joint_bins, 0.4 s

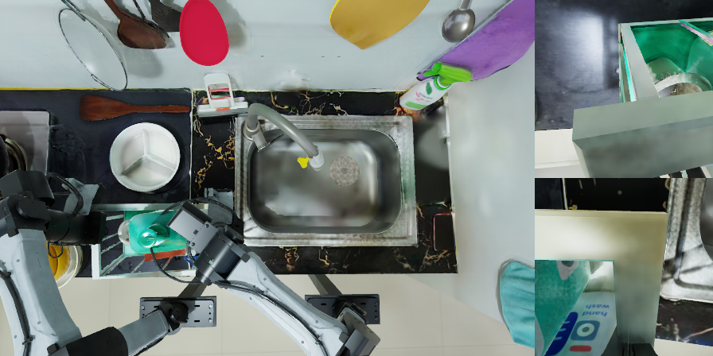R joints 53 111 99 -69 -3 51, 237 101 149, 6 17 -98, 4 -99 -16, 2. L joints 30 101 90 -90 0 30, 239 368 165, -16 -10 -98, 2 -100 10, 3. Camera 301 0 873, 8 -2 -100, -1 -100 2

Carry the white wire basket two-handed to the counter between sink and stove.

134 147 147 128 127 133 0 139 142 138 131 124 138 0
